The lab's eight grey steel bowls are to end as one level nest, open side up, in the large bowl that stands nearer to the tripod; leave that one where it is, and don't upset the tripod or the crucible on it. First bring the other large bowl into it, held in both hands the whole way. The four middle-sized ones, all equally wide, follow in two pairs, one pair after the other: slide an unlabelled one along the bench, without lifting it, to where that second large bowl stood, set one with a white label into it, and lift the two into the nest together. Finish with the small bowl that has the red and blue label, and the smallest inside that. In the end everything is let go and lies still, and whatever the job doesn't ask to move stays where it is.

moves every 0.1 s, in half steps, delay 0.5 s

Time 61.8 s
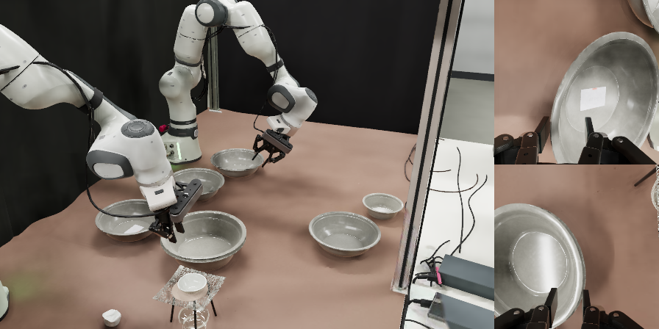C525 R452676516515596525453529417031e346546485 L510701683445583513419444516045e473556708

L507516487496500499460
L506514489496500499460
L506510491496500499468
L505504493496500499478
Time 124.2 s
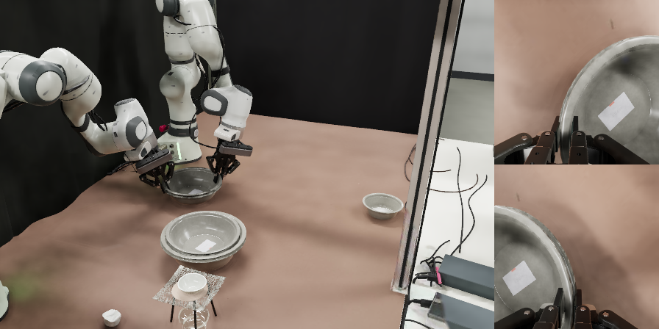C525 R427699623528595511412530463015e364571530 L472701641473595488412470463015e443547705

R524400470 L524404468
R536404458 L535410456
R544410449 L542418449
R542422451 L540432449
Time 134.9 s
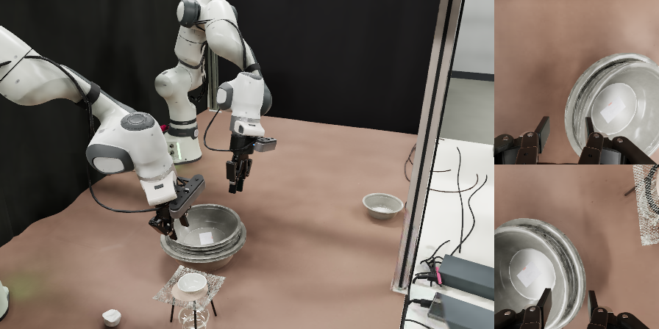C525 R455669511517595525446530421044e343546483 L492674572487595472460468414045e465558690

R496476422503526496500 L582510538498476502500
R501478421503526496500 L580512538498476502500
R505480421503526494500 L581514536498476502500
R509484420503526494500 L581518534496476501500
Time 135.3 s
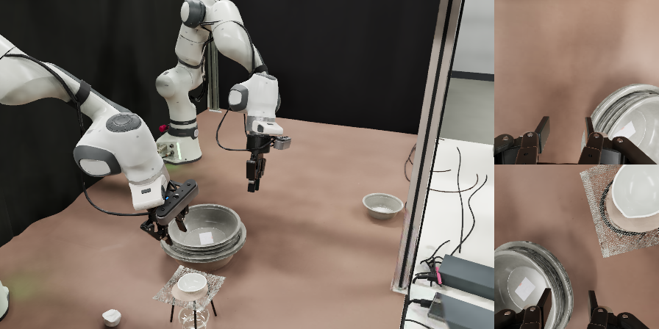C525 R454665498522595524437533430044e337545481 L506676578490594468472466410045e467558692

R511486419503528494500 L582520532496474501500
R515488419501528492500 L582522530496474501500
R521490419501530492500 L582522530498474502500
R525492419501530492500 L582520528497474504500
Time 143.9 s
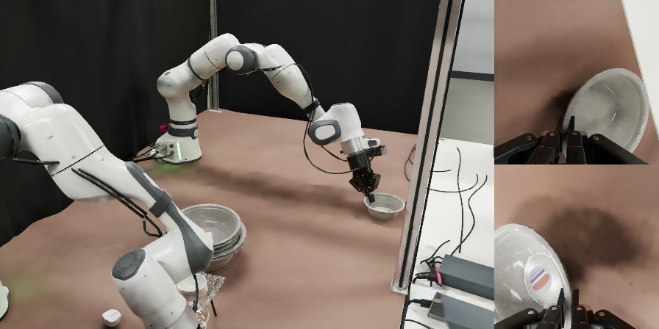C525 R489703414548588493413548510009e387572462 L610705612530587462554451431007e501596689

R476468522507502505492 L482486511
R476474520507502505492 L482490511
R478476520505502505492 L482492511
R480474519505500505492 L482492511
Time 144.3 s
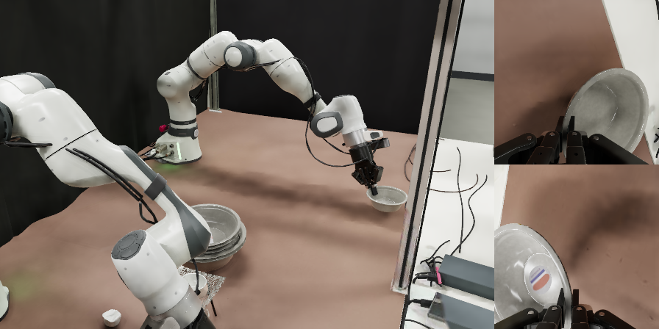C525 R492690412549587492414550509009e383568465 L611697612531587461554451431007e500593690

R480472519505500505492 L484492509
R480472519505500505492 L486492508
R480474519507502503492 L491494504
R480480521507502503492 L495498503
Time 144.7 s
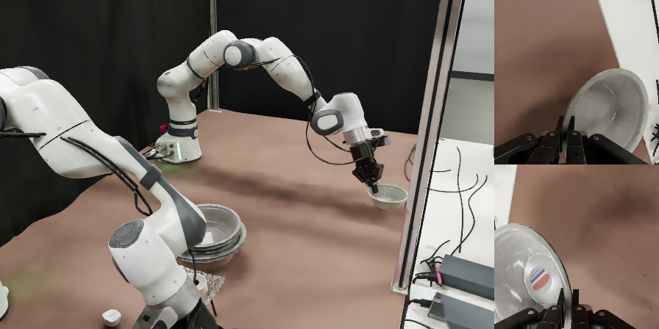C525 R491687413549587492414550510009e381565467 L611696612530587461554451431007e499592690

R480486521507502503492
R480490521505502505492
R482492519505502505492 L503502496
R482492519505500505492 L505502497
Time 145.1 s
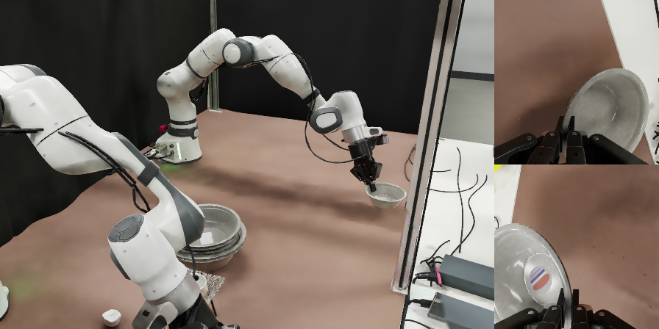C525 R491684412549587492414550509009e380564468 L609695613529588462554452431007e499590690

R482492519505500505492 L505500497
R485490515506500503492 L505500497
R488492510 L505500497
R493494507 L505500497
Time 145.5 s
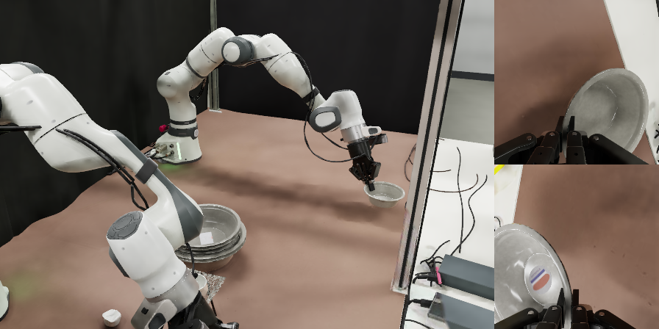C525 R491683413549587492414550510009e379563468 L608695613529588463554453431007e498589691

R496498501 L505500497
L505500497
R502504498 L505500497
R504504499 L505500497
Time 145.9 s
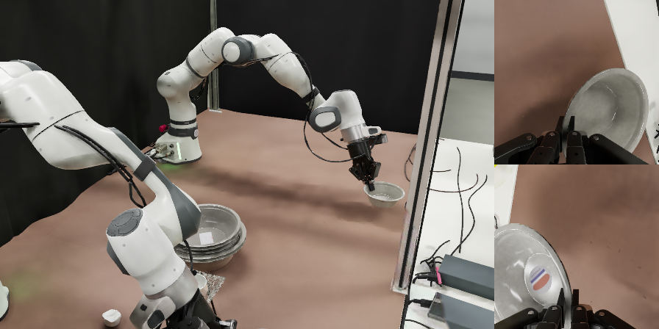C525 R489682415548588494413548511009e378562469 L608695613529588463554453431007e498589691

R504502499 L505500497
R504502499 L505500497
R504502499 L505502497
R505502497 L503502496
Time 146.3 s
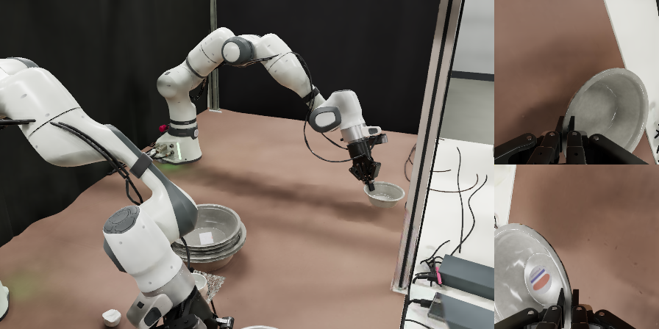C525 R488682415547588495413548511009e377561469 L608695613529588462554453431007e498589691

R505502497 L503504496
R505502497 L502504498
R507494518500496500492 L482498488500504500493
R509484538500490500492 L461490480500508500493
R511472563500484500492 L434482471500512500493
R510460579500480500492 L413474467502514498493
R506452589500478500492 L400468471504516499493
R499448591502478500492 L391462475504518499493
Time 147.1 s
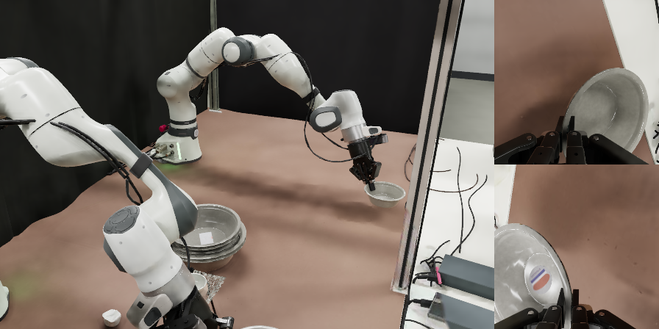C525 R488682415547588495413548511009e377561469 L609695613529588462554452431007e498589691

R493448590502478502492 L388460481504518499493
R490450588502478502492 L389460485505518497493
R488452587502478502492 L388462489505516497493
R488454587502478502492 L388462489505516497493
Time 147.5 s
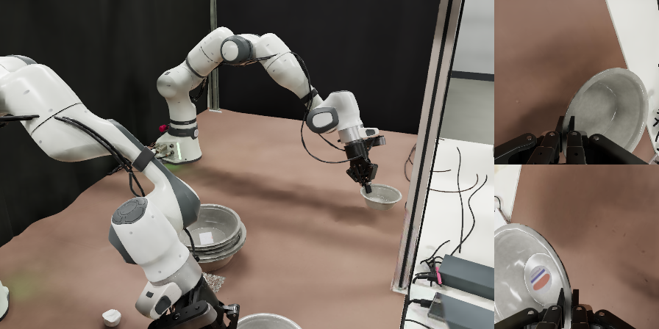C525 R491679423547588498412547503009e376560471 L603694607527588460552452429007e497587690

R488454587502478502492 L386464489505516497493
R490454588502478502492 L388464489505516497493
R487458589502476502492 L388464489505516497493
R485460591502476502492 L390464489505516497493
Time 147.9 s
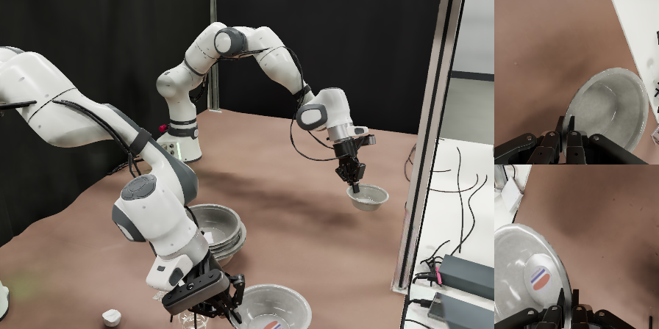C525 R493673437547588503412547492009e372557474 L590690601523588458546452425007e492581690

R483464592502476500492 L390464488505516497493
R480466594500474500492 L392466488503516496493
R476470593500474500492 L392466488503516496493
R472474594500472502492 L394468490503516496493
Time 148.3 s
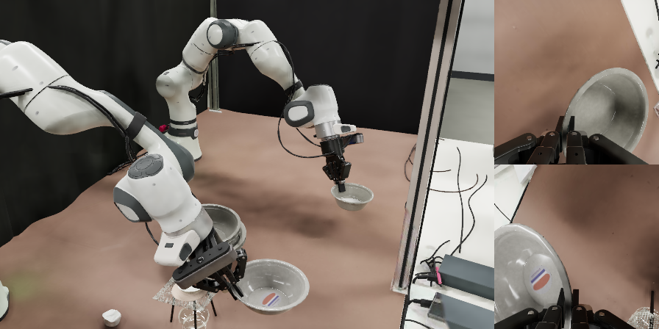C525 R494667450545589509413546482009e367554477 L577686595520588457541453422007e487574689

R467478591500470502492 L394470490503516496493
R465482591498470500492 L394472490503518494493
R461488590498468500492 L394474488503518494493
R457492590498468500492 L396476489503516494493
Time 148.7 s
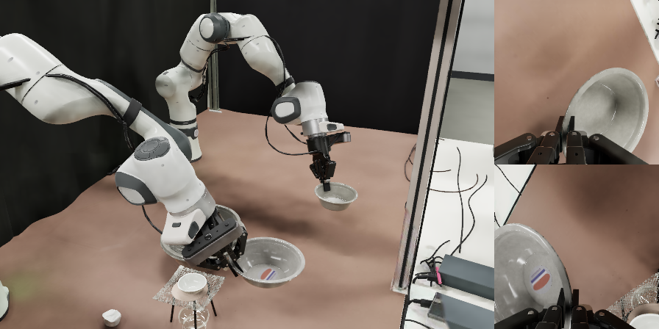C525 R493662464543589515415545472009e364552479 L563682590516589457535454419007e481569689

R453496589498468500492 L396478489503516494493
R449498586498468500492 L398478489503516494493
R446502583500470500492 L398480489503516496493
R444506581500470500492 L400480489503514496493
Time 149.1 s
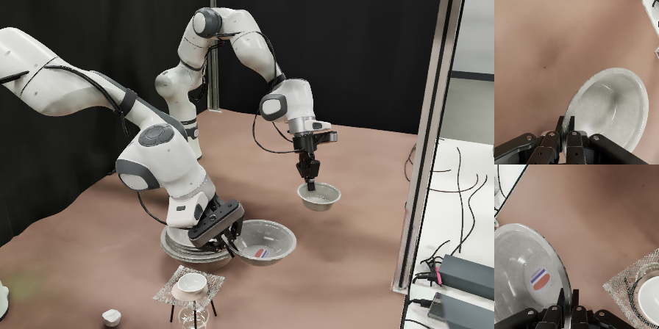C525 R491660478539590520419544461009e360551480 L549679584513589456529454416007e476565689

R442508579500470498492 L408482493503514496493
R442512579500472498492 L417484497503512494493
R440514580500472498492 L442486505503508494493
R440514578501472496492 L465488514503504494493
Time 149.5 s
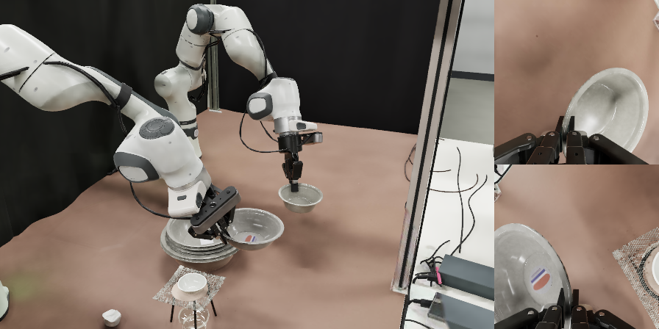C525 R485661492535590525425543449009e357550482 L535677579509589455522455414007e471562689

R441514576503472496492 L482490521
R443514575503474496492 L490492522
R444516573501474494492 L492492523
R446516573501474494492 L492492523
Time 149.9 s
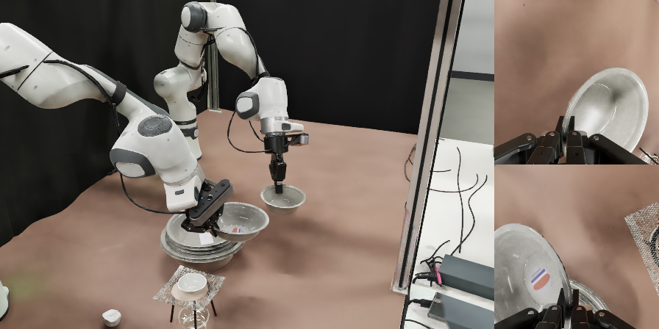C525 R478664503530591528432541439009e355549483 L523676574506589455516455412007e467560688

R448526570501476494492 L492492521
R454534562501478494492 L495494517
R467552547500484492492 L498496510
R478568532500488492492
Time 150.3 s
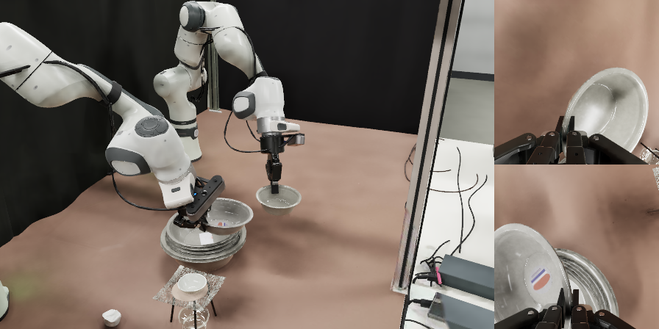C525 R470668515524592532441540430009e353548485 L521676573505589455514455412007e466560688

R493572517499492494492
R503570507499496494492 L501504494
R510554500499498494492 L501504494
R514540501499500494492 L501504494
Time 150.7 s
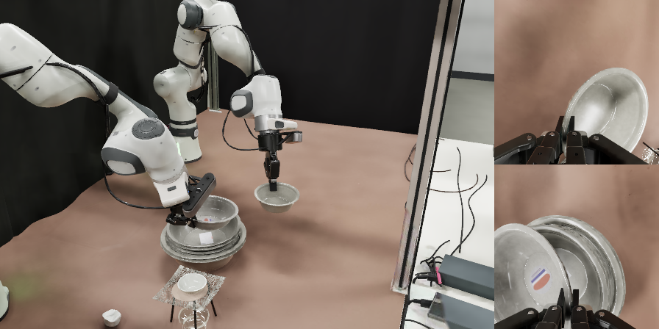C525 R461673526520591535449540424009e353548487 L520675576507590456514455412007e464558689

R514520501499500494492 L501504494
R518508503501500494492 L503504494
R518500503501500492492 L503504496
R518498503501500492492 L503504496
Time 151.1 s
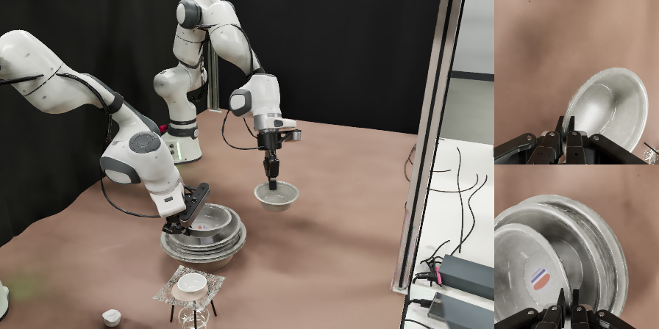C525 R458682529518591536453540422009e357550489 L520674576508590456514456411007e463557690

R518498503501500494516 L503504494
R518498503501500494516 L501502494
R516500503501500496515 L501500494
R510502500501500496505 L501498494
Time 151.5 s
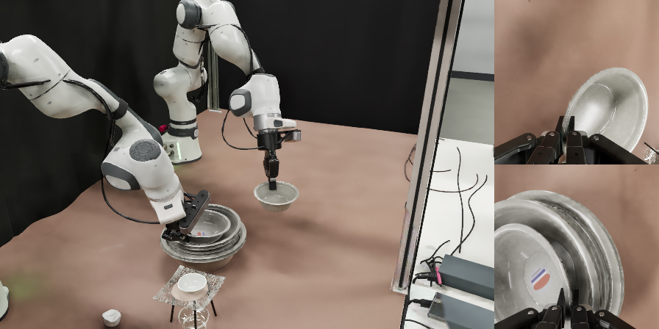C525 R457687529518592536453540421009e359551490 L520674576508590456514456411007e463558690

R505506497 L503498494
R503504496 L501498496
hold
hold
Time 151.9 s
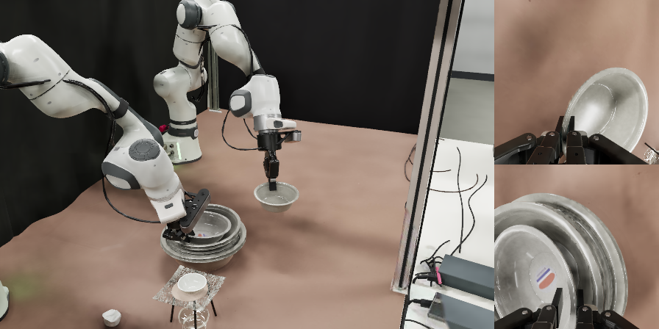C525 R458686530520591536453541422022e360551490 L520675576507590456514456411007e464558690

hold
hold
hold
R493484495
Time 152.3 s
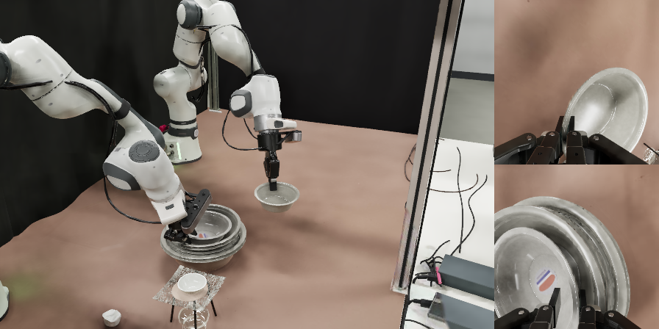C525 R460686529521591536454542422024e360551490 L520675576508590456514455412007e464558689

R490468488
R484446477
R475428469
R461424456499500504540
R448430450499500506540
R445450457499502506540
R445460459501502506540
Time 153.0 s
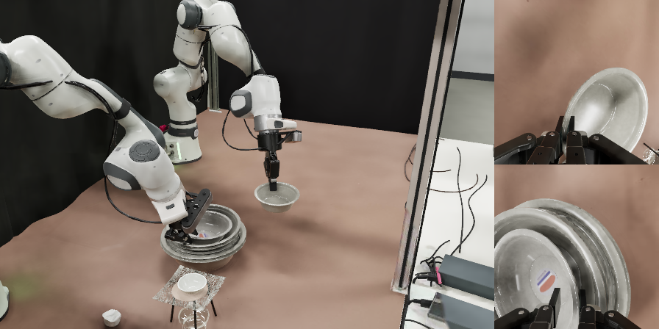C525 R460685529522591536454542422024e360551490 L520675576508590456514455412007e464558689

R446470463500502508540
R448474464500502508533
R453476467499502508524
R458482474499502506514
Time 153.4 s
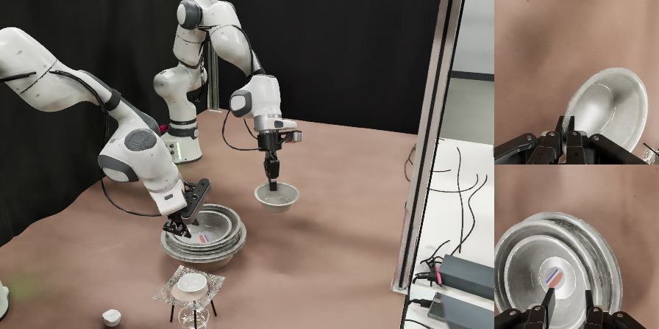C525 R460676524523590536456543421041e353548487 L520675576508590456514455412007e464558689

R459484480499502506505
R461486482501502506500
R461486480500500508500
R461484478500500508500
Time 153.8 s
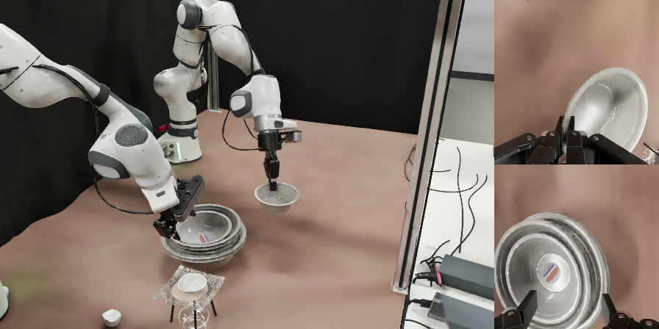C525 R457672520523590536456543421079e347546485 L520675576507590456514455412007e464558689

R462484477501500506500
R465486481499502506500
R466490485499502506500
R467494490499500506500
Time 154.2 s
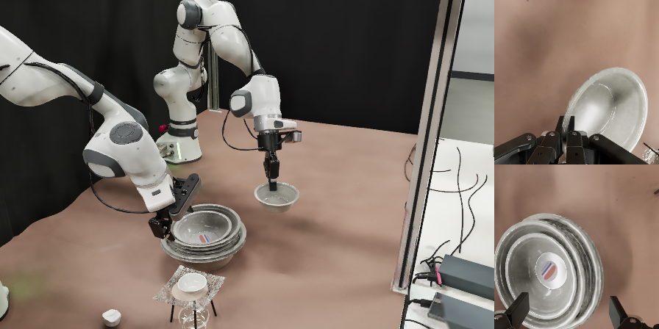C525 R455670517524590536456543421089e343546484 L520675576507590456514455412007e464558689

R469496492500502508500
R471496492500502508500
R473496493501502506500
R477496494
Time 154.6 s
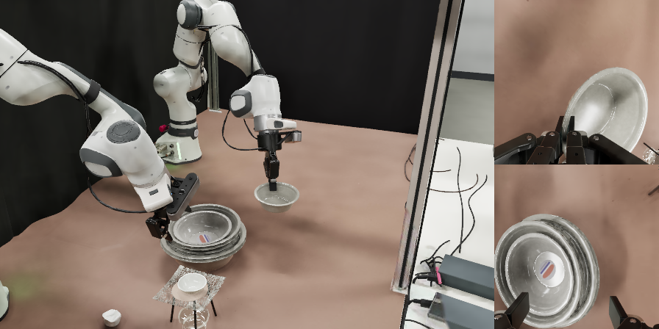C525 R455668515523590536456543421089e341545483 L520675576507590456514456411007e464558689

R482496497
R490496500
R495498503
R501500504
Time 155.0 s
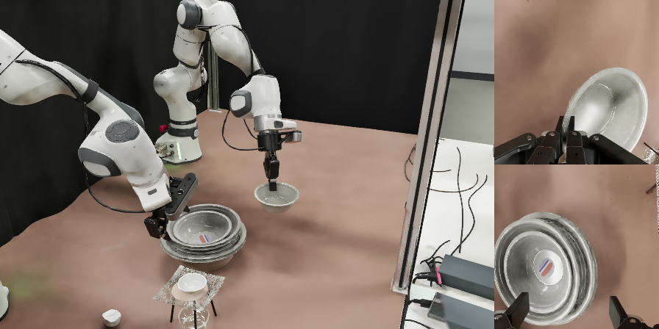C525 R453668515522591536455542421089e340545483 L520675576507590456514456411007e464558689

R503502505
R503504505
R504504503
R504504501
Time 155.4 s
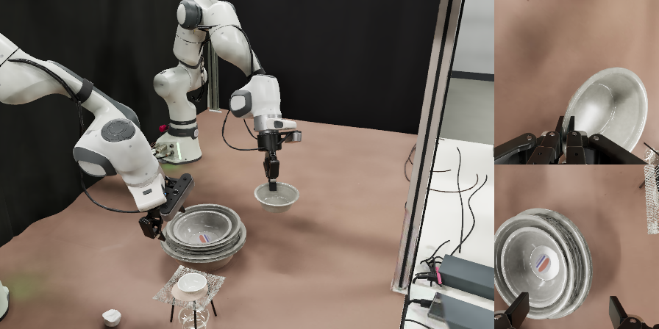C525 R450667514521591536454542422089e338545482 L520675576507590456514456411007e464558689

R504504501
R504504501
R504504501
R504504501
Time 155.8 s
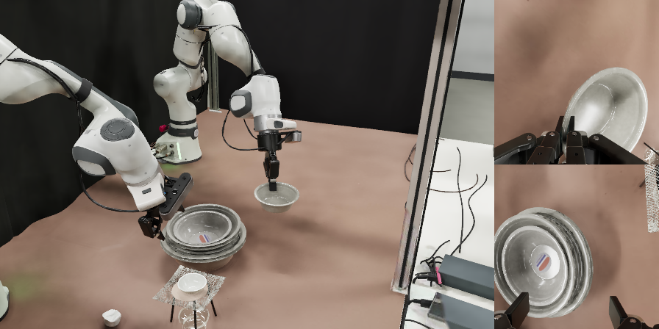C525 R450667514521591536454542422089e337545482 L520675576507590456514456411007e464558689

R504504499 L481498492500502500494
R506502499 L463498483500506500494
R506500499 L438498474500510500494
R506498501 L423500467500512500494
R506498501 L413500467502512500494
R506498501 L410502469502512498494
R506498501 L412502471502512498494
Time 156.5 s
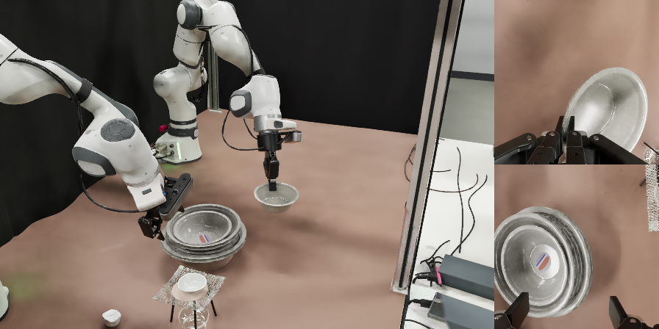C525 R450668514521591536454542422089e337545482 L519675575507590456513456411007e464558689

R506498501 L412502471502510498494
R504500501 L413502474502510498494
L413502474502508498494
L413502474502508500494
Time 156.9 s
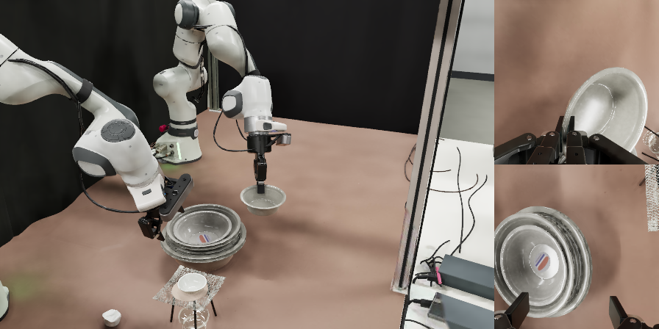C525 R450668514521591536454542422089e338545482 L508674570503589455507455411007e462558688

L414502472502508500494
L414502472502508500494
L414502470502510498494
L417512466502508498494
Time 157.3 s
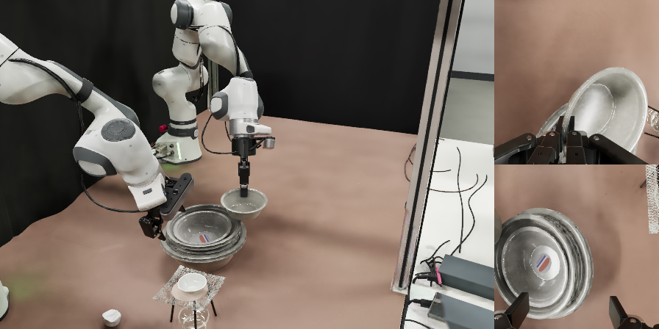C525 R451667514521591536454542422089e338545482 L495674564500590456500456410007e459558686

L421522465502508500494
L439548468502506500494
L457570471
L480576476
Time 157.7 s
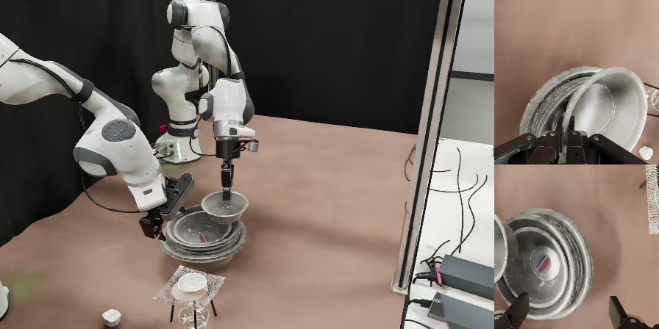C525 R451668514521591536454542422089e338545482 L481674559497590456493456410007e456558684

L494570477
L502554478
L504540480496496497494
L504524480496496497494
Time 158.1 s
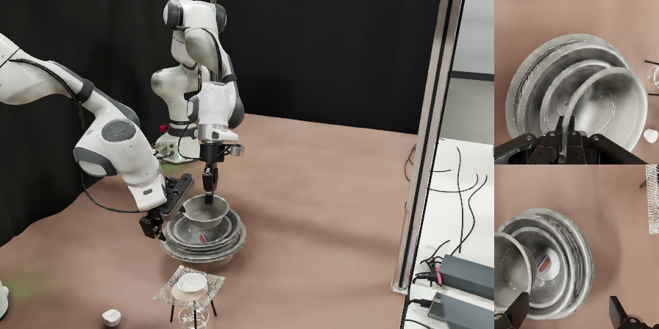C525 R451668514521591536454542422089e338545482 L470676557494591458488458410007e454559681

L501512482494496497494
L501506482494496497494
L499506484494496497494
L499506486496496497516
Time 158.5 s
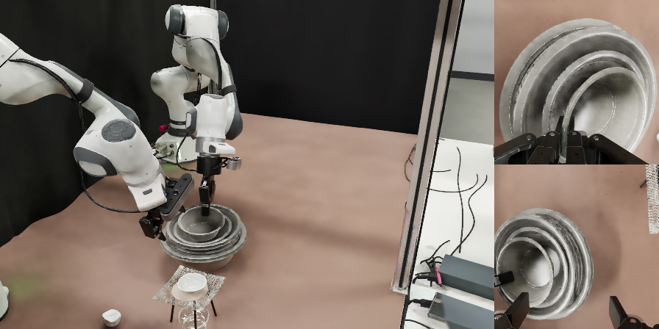C525 R451668514521591536454542422089e338545482 L468686556493591460488459410007e456563676

L499506486496496497516
L498506487496496499515
L500508492498498500506
L502510500
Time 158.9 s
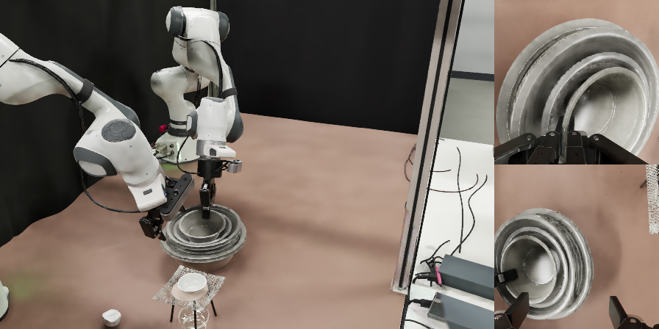C525 R451668514521591536454542422089e338545482 L469687555493591459488459410007e457564675

L504506501
L502504502
hold
hold
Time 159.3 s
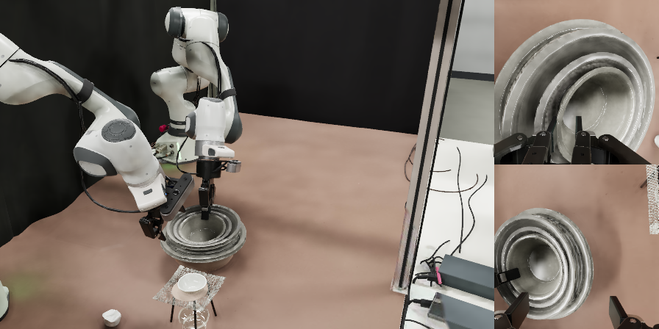C525 R451668514521591536454542422089e338545482 L468687554494590458488457410022e456564674

hold
hold
L502482513
L502464521
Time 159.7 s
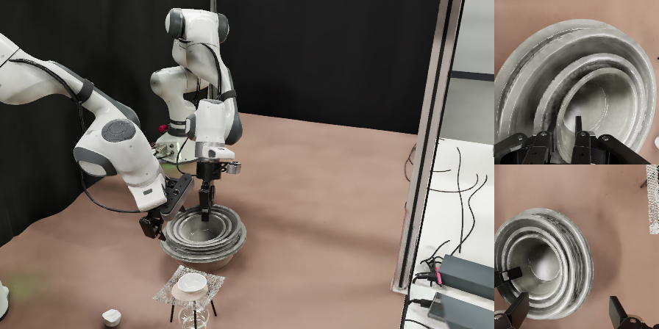C525 R451668514521591536454542422089e338545482 L469688553495590457489457410022e456564674

L504440531
L504420543
L500406555502500500540
L496400564504500501540
L494408566504502501540
L492420564504504501540
L490446553504504503540
L490468543504504503537
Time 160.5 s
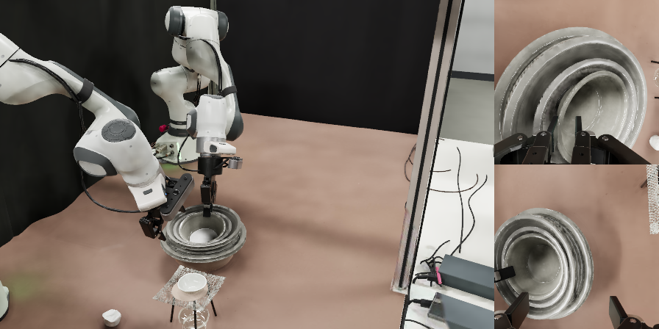C525 R451668514521591536454542422089e338545482 L470683554496590456489456411023e456562677

L487486534502504502528
L487492528502504502519
L487494524502504502511
L490490521
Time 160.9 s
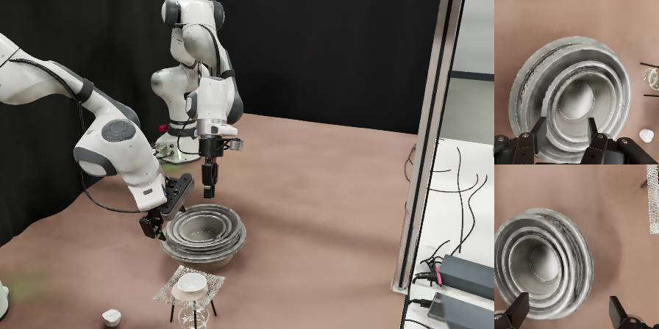C525 R451668514521591536454542422089e338545482 L471670559496590457490456411060e452556685

L492488519
L495490515
L498492510
L499496504
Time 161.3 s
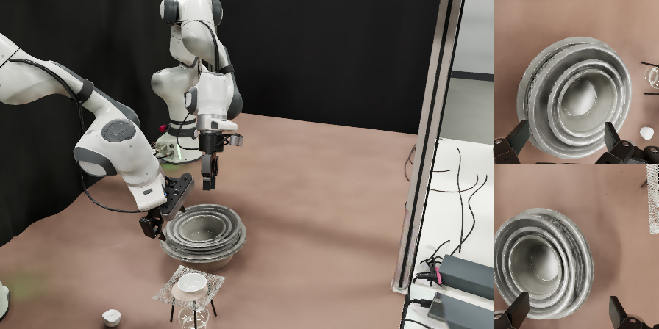C525 R451668514521591536454542422089e338545482 L471669561496590457490457410088e450554688

hold
L500504498
L501504496
L501504496
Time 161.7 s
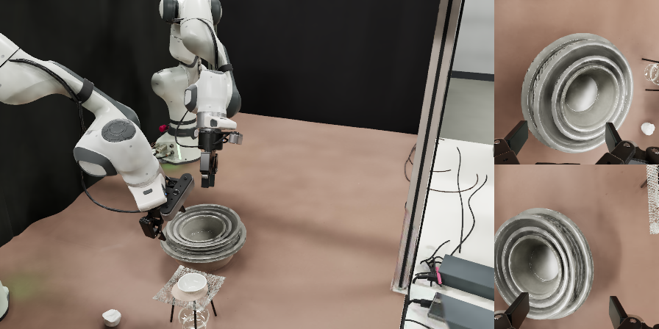C525 R451668514521591536454542422089e338545482 L470668563495590457489457410088e450553689

L501502494
L501502494
L501502494
L501502494
L501502494
L501502494
L501502494
L501502494
L501500494
L501498494
L501498496
hold
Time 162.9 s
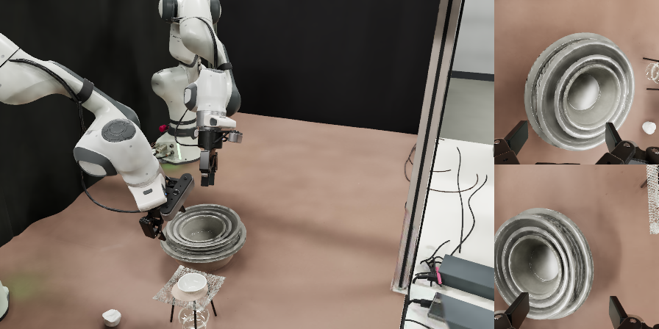C525 R451668514521591536454542422089e338545482 L470668564495591458489458410088e449553690

hold
hold
hold
hold
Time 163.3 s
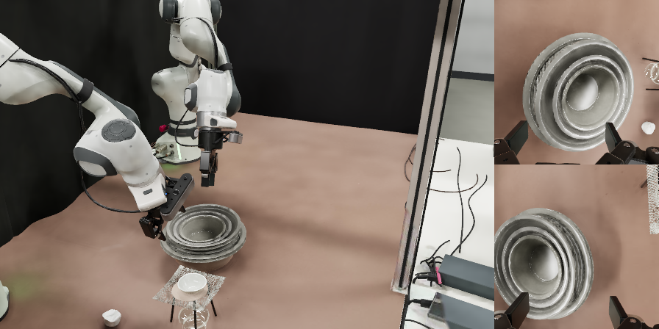C525 R451668514521591536454542422089e338545482 L470668563494590458489457410088e450553689

done
